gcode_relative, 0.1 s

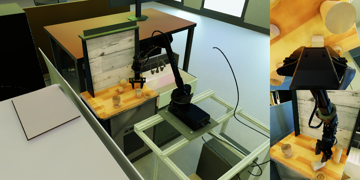R 326 36 52, -16 10 -98, -50 -87 -1, 41. Camera -579 638 766, 69 -45 -56, -54 -84 0

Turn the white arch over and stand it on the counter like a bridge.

G4 P0
